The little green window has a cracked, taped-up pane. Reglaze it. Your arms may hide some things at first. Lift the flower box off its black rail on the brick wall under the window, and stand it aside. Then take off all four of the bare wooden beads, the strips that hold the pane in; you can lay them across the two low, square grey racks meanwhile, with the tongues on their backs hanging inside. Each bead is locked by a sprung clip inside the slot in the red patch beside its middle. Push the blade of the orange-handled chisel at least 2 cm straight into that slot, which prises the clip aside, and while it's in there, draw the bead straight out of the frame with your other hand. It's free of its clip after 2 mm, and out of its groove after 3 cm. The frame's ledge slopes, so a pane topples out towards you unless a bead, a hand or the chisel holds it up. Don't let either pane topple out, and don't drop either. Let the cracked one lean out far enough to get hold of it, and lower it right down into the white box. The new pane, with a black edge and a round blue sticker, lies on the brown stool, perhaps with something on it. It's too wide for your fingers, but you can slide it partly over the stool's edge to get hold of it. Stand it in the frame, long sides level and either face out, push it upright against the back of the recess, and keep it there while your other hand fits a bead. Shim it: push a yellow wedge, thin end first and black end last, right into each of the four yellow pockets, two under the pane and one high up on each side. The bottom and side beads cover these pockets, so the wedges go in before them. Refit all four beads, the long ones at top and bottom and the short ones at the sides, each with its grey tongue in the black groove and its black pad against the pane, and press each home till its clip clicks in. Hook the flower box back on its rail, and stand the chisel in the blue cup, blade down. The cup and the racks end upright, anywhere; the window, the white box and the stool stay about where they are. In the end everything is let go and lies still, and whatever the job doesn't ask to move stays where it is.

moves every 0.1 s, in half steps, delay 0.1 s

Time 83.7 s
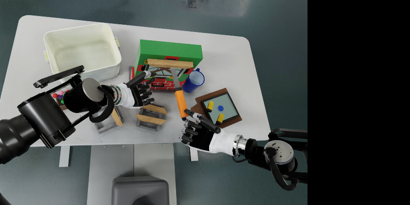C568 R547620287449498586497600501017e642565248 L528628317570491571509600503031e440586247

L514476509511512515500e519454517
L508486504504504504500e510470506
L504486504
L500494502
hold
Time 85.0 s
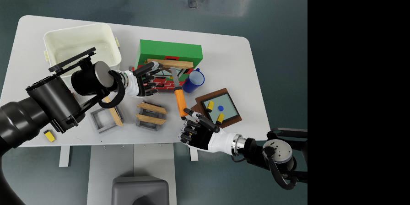C568 R547620287451499587497600500017e641564249 L531624323575494566500600509031e446579252

R489498514 L504498510e514472507
R491498512502504500490 L505486514
R494500510 L504494510
R494500508e482484505 L502500506
R494500510500504500490e482482505 L502500506
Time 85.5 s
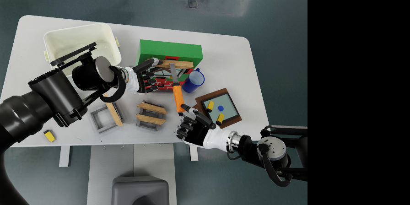C568 R545620290454499589498600500017e637564251 L531624325575494566500600509031e449576254

R492496510 L502500508e510482504
R494498506 L502500504e510478504
L506488504
L504496500
hold
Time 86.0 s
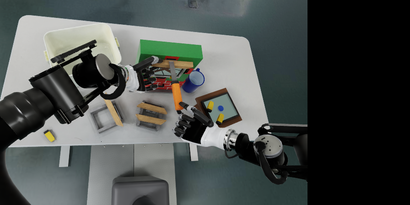C568 R544620292455499589498600500017e635562252 L531624326575494566500600509031e450573254

hold
hold
R502498502500502500490 L502500500500500498466
R502498504 L500500500500500498466
L500500500500500500484
L500498500500500500485
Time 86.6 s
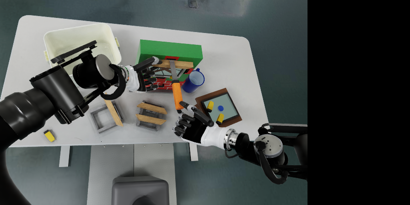C568 R544620292456499590498600501017e635562252 L531624326575493566501600509019e450574254

L500498500500500500485
hold
R500500506
R497500512
R497500518e490488502
R497500518e488486501 Le506486500
R499498516 Le506484500
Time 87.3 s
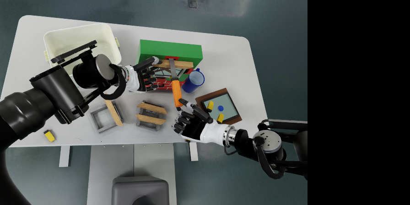C568 R543620295456499590498600500017e634561252 L531624326575493566501600509019e450573254

R499498514
R499498514
R499498514
R499498514
R501500516
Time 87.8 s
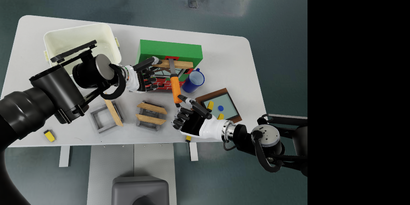C568 R543619297456499590498600500017e633560253 L531624326575494566501600509019e451572254

R502500510
R502500504
Le504490500
Le504490500
hold
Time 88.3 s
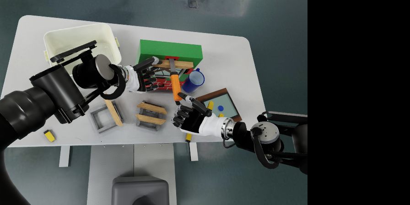C568 R543619299456499590498600500017e633560253 L531624326575493566501600509019e451571254

hold
hold
hold
L500500498
L500500494
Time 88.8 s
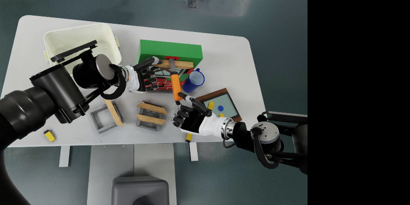C568 R543619299456499590498600500017e633560253 L531624326575494566501600509019e451570254

L500500492
L498500490
L498500494
hold
R503500474
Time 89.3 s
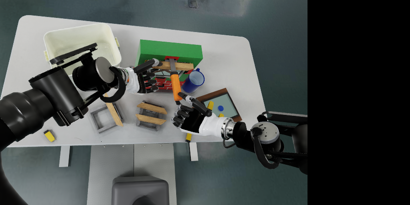C568 R543619299456499590498600501017e633560253 L531624325575493565501600509019e451570254

R506500448
R519506435500488504490
R533510437500478506490
R534516459496486504490
R509536482497502516490
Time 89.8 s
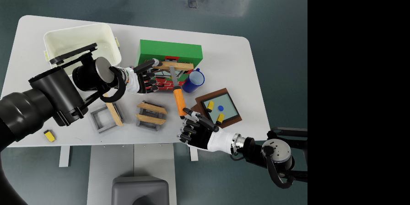C568 R547620287448496585495600502018e640562249 L531624325575493565501600509019e451570254

R486560489499510528490 Le504490500
R487560483493508520490 Le506488500
R485560483493508518490
R482554491499510524490
R485560487495508520490
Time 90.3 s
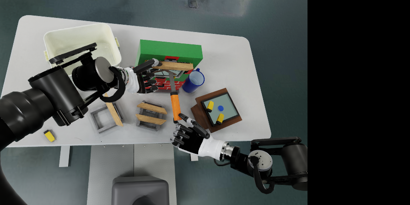C568 R545630286457484589475597505018e639575253 L531624325575494566501600509019e451569254

R490540504496504510490
R493522518496502504490
R493508524498502504490
R493506520
R493506516
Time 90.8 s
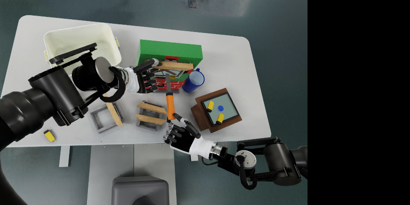C568 R543636289461483591467594504018e637584256 L531624325575494566501600509019e451569254

R495504512500500502490
R496504506
R496502506
R496500508
R498500510
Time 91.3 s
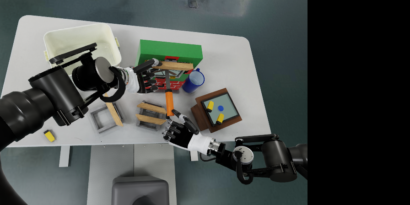C568 R543637292462482591466594505018e636585257 L531624325575494566501600509019e451569254

R498502508
R498502504
hold
R496500498
R496500498
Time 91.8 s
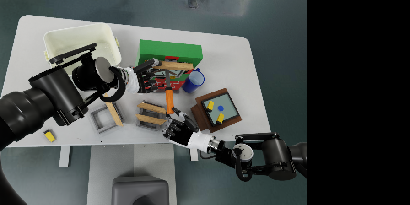C568 R543637293462482591466594505018e636585257 L531624325575494566501600509019e451569254

hold
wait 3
L501500486
R498502500 L503500472
L502500460
L500500454
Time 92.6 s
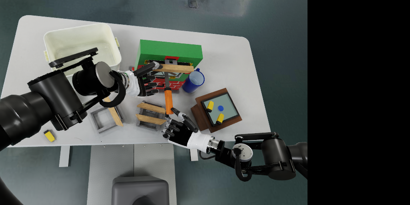C568 R542637293461482591466594504018e635584257 L532624321575493566501600509019e450568252

L500488454
L496480454
L488486459495492488490
L478498461489486474490
L466510460483482471490
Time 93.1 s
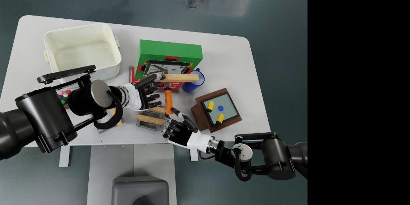C568 R542637293462482591466594504018e635585257 L532620310573489568508599508019e443567247

L464510462483480471490
L463512466485480471490
L461516466483478471490
L461520466481478473490
L463522466483478473490
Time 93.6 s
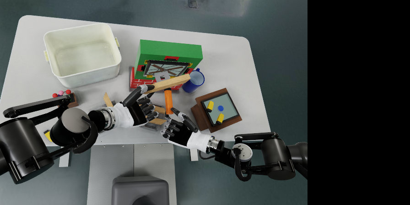C568 R542637293462482591466594504018e635585257 L525620302555480581535594499019e434572238

L463526468483478475490
L465530468479478475490
L467534471479478473490
L467536471481478475490
R500500496 L469540473481478475490
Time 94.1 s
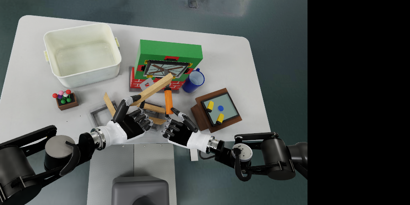C568 R542637293462482591466594504018e635585257 L516625296533481593558582496019e429577230

R500500492 L471538473481478475490
R501502486 L471540473479478475490
R501504484 L473540473479478475490
R501506482 L475542473479478475490
R501506480 L477542473479478475490
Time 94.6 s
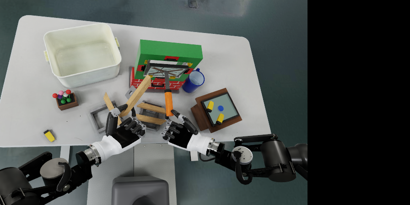C568 R542637291462482591466594505018e635585257 L509632291508491599576565499019e427583227

R501508480 L479542475479478475490
R501508480 L481540475479478475490
R501508482 L481540477479478475490
R501508484 L483540479481478475490
R501508486 L483538481481478477490
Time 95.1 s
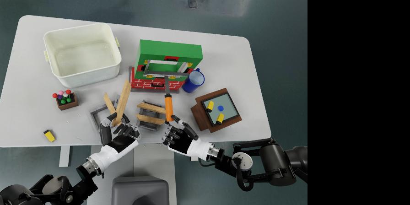C568 R543639287462482591466594505018e636587257 L502641288486508599588547509019e427590225

R499508486 L483540481479478477490
R498506490 L485538485481476475490
R498502494 L485538485481476475490
L487540485479478475490e501540472
L487538487479478477490e500540464
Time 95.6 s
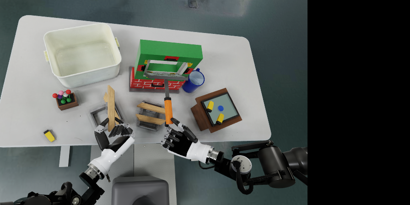C568 R543640285462482591466594504018e635588257 L496649286468527591593530524019e427599223

L487546481477478477490
L489546481479478475490
L491540488481478475490
L491538488481480475490e506538456
L493536488483480475490e506538448
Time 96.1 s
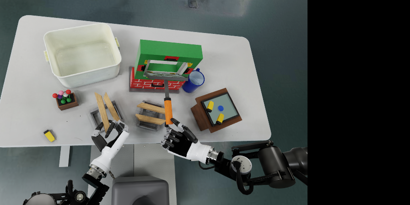C568 R543640285462482591466594504018e635588257 L491658285458549577591515540019e428607217

L489550475479480477490
L499544484487490485490
L504538490496498496490
L506534494e514532465
L506520496e512526458
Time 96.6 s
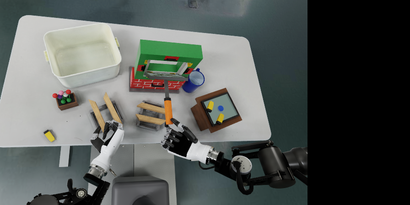C568 R543640285462482591466594504018e635588257 L489666284456560567587509549019e430614210

L505528484494500498490
L504522490
L506516496
L506514496e511518466
L506512496e514520461
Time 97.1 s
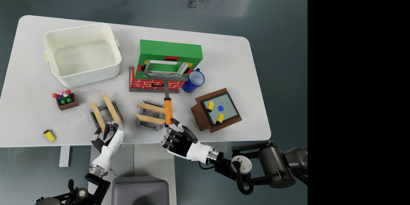C568 R543640285462482591466594504018e635588257 L489671284456560567587509549019e433618205

L507524484494502496490
L506516490
L504510496
L504506496e509510480
L504502496e509510480
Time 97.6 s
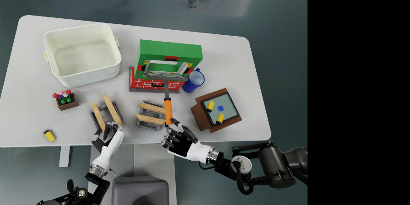C568 R543640285462482591466594504018e635588257 L489674284457561567587509548019e434621200

L506506490
L506502494
L506500496
L504500496
L504500498
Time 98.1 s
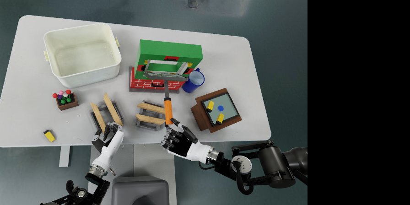C568 R543640285462482591466594504018e635588257 L489674283457562566587508548019e435622198

hold
L502500500500500500521
L502500500500500500521
L500500500500500500515
L500500500500500500505
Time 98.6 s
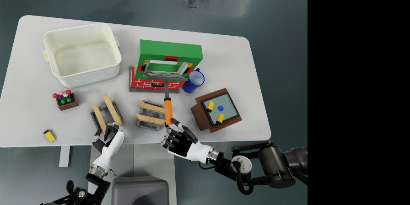C568 R543640285462482591466594504018e635588257 L490674283458562566587508548030e435622198

hold
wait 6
L500472500502500504500
L500444502504502508500
L500458502504502506500
L498486502e498496492
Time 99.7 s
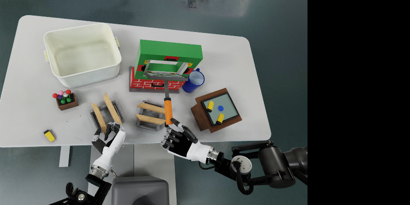C568 R543640285462482591466594504018e635588257 L490668283456560568587510547031e434620198

Le502502490
L502504496
L500502498
hold
L502492504507508512500
L504482506517514525500
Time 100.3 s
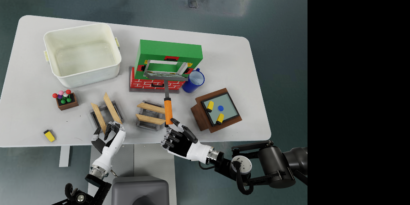C568 R543640285462482591466594504018e635588257 L490667283456557569588511546031e434620198

L502478510521512531500
L502478510519512533500
L503478512519510533500
L501478512521510533500
L504478510519508533500
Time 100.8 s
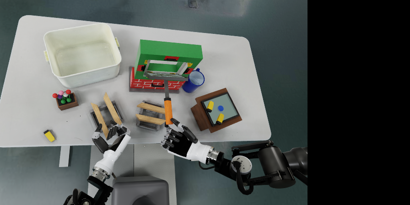C568 R543640285462482591466594504018e635588257 L492661285452531582587529539031e433619202

L502478510519508533500
L504478510519508531500
L502480510519506533500
L504480510519506533500
L506480510519506533500e508510504
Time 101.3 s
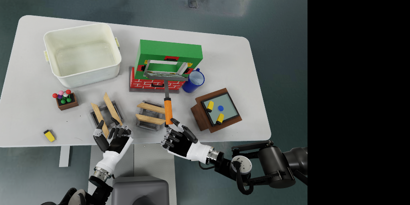C568 R543640285462482591466594504018e635588257 L493656286454502589578548540031e433619207

L508482510518504535500e508512502
L508486506516504535500
L510484508517504533500
L510484508517504533500
L514484509516504535500
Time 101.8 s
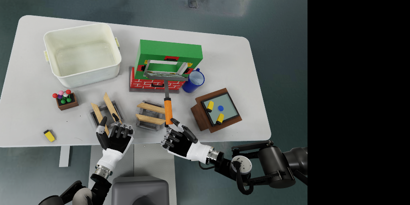C568 R543640285462482591466594504018e635588257 L495651288462473588562564546031e435621208

L512484511516504535500e511516484
L514484511514504535500e513518477
L514496503513504535500
L512490507515502533500
L512488511514502535500
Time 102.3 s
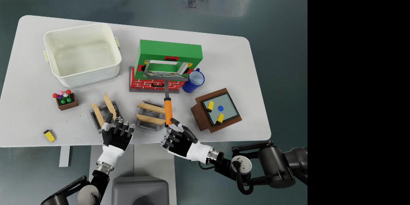C568 R543640285462482591466594504018e635588257 L498647291478450584541573554031e437625207

L515484513516504535500e515518483
L515484513516504535500e517520477
L516498503513500535500
L514490509514500535500
L513486513516502535500
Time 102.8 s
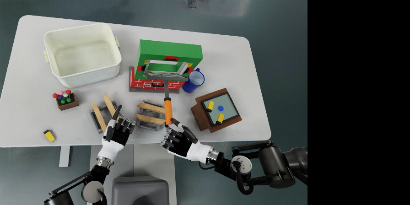C568 R543640285462482591466594504018e635588257 L502643293499434575518574565031e440627205

L513484513516502535500e513512489
L513484513516502535500e515516483
L516496507513502533500
L514490511514500535500
L513486515516500537500e508508500
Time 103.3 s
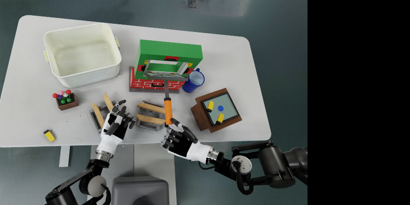C568 R543640285462482591466594504018e635588257 L506640296524427565497566575031e441629206

L511484515516502535500e508508494
L512492509513500533500
L512490511514500535500
L511486513518502535500
L509486514518500537500e506506500
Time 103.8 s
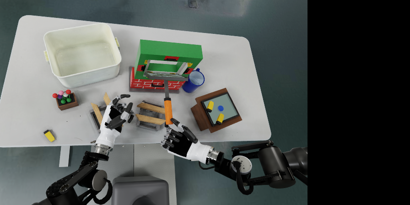C568 R543640285462482591466594504018e635588257 L510636299548430554479550584031e442629208

L509486514516500537500e508508494
L512494511513500533500
L512488511516500535500
L511486513518500535500
L509488514518500535500e500498510
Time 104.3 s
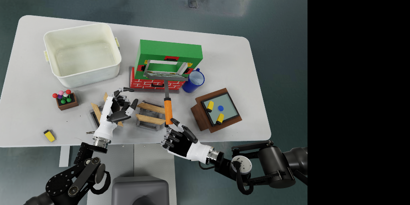C568 R543640285462482591466594504018e635588257 L513633302569442543467527590031e442629211

L509488514518500535500e502500508
L512492511514500535500
L514488511516500535500
L511484513520500535500e497492518
L511486513520502535500e499496512
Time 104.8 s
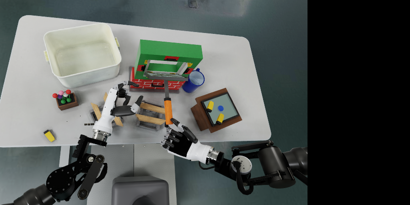C568 R543640285462482591466594504018e635588257 L517630304586462535463501593031e441626216

L511492513517500533500
L511490513519500533500
L511486513520502535500
L511486515520500535500e502496510
L511484515520500535500e506504504
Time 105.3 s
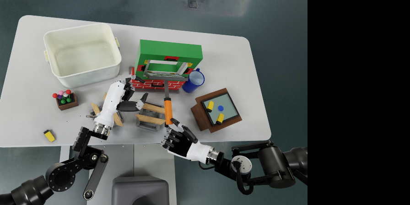C568 R543640285462482591466594504018e635588257 L520628307595485529468473591031e439623221

L516496507517500531500
L514490509519500531500
L511486513521500533500
L509484512523500533500e506504506
L506488508513500519500e512518491
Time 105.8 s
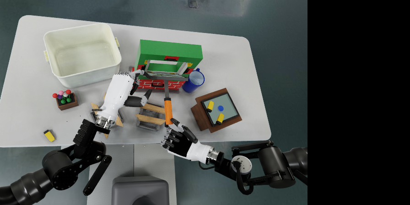C568 R543640285462482591466594504018e635588257 L524626310595510528481449584031e440621224

L508504502505500514500
L508500504511500519500
L508492508513500519500e510512498
L506492510515498523500e512514497
L510498508515498527500
